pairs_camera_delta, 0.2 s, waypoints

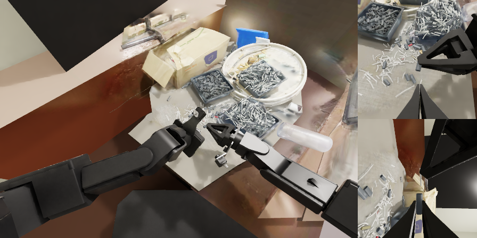R 109 27 556, -81 -47 35, -3 -57 -82, 8. L 62 44 530, 57 -12 81, 68 63 -38, 1. Base. Camera 602, 0 -50 -86

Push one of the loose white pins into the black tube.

R: position x=+1 y=+0 z=+0 rotation rx=+0.0 ry=-0.2 rz=-0.1 grip=-6 | L: position x=+0 y=+1 z=+2 rotation rx=+0.1 ry=+0.0 rz=+0.1 grip=-1 | base forward=+0 left=+0 turn_left=+0.0
